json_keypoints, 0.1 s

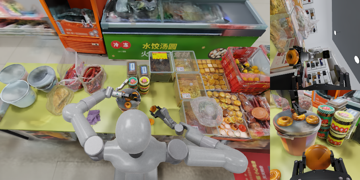R 356 -134 209, 70 66 -25, 71 -69 15, 52. L 407 -8 297, -22 -97 7, -10 10 99, 70. Camera -121 -10 1284, 52 3 -85, 4 -100 -1
{"right": {"points": [271.3, -214.2, 239.5, 330.5, -109.7, 204.0, 381.1, -159.3, 214.4]}, "left": {"points": [433.2, 108.5, 288.4, 402.5, -3.9, 341.8, 411.2, -12.6, 252.7]}}

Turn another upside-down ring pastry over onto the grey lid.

{"right": {"points": [273.8, -211.8, 240.4, 347.4, -120.8, 210.1, 369.2, -141.9, 215.1]}, "left": {"points": [432.4, 106.8, 289.0, 401.4, -5.4, 342.9, 409.7, -14.3, 253.3]}}
